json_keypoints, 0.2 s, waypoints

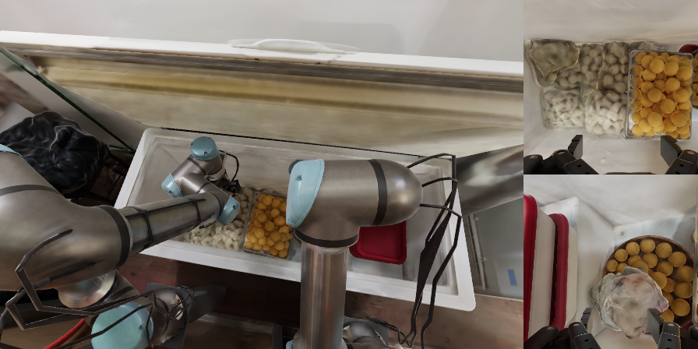R 477 -201 410, -13 -40 -90, 3 91 -41, 64. L 431 206 566, -14 0 -99, -2 -100 1, 88. Camera 182 -47 1456, 36 12 -92, 15 -99 -7
{"right": {"points": [492.9, -153.0, 518.7, 475.7, -239.8, 427.4, 477.9, -163.1, 392.8]}, "left": {"points": [447.5, 206.4, 685.0, 429.2, 152.5, 566.5, 431.9, 260.0, 566.0]}}

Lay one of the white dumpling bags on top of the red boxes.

{"right": {"points": [497.0, -144.2, 499.4, 479.5, -229.5, 406.7, 481.1, -152.2, 373.5]}, "left": {"points": [449.7, 234.6, 684.9, 430.6, 178.0, 567.7, 433.1, 285.4, 564.8]}}
